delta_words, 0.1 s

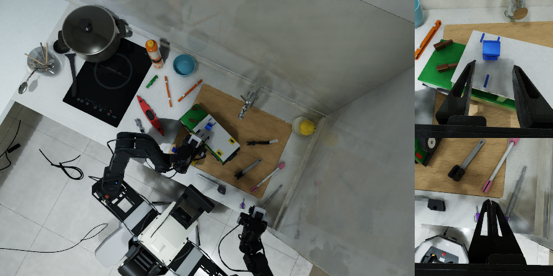R 197 1257 -91, 26 70 66, 93 0 -36, 0. L -14 1289 217, 48 42 77, 85 0 -53, 40. Camera 1458, 1 99 16, 100 -1 0

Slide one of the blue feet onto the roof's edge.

R right 0 tipaway 0 L right 2 down 4 near 2 tipaway 0 open 1
